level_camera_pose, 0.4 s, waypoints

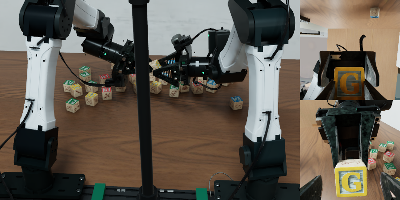R 28 524 964, -97 13 20, 21 2 98, 67. L 0 522 970, 94 29 -20, 20 2 98, 30. Camera 695, 0 55 84, 100 0 0
R507631491403513520521502598067 L500631493594529480520502598030

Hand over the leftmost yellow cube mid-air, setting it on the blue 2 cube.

R507631491403513522522503597067 L500631492594528479521502598020
